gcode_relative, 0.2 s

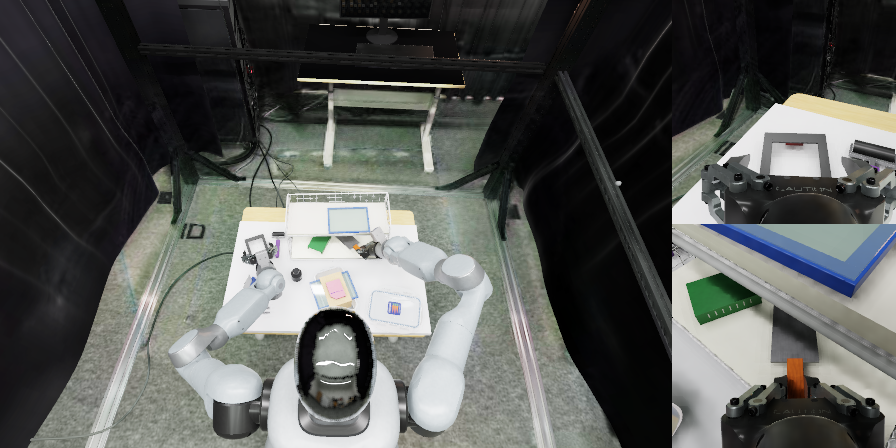R 679 -96 27, 46 41 -79, 66 -75 0, 18. L 679 331 38, 80 35 -48, 40 -92 -1, 101. Camera -140 5 1406, 57 0 -82, 1 -100 1

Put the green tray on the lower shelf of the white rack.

T1 G91 G1 X-0.4 Y-0.1 Z-3.7 A0.0 B0.0 C0.0 S3.2
T2 G91 G1 X0.0 Y0.0 Z0.0 A0.0 B0.0 C0.0 S101.0
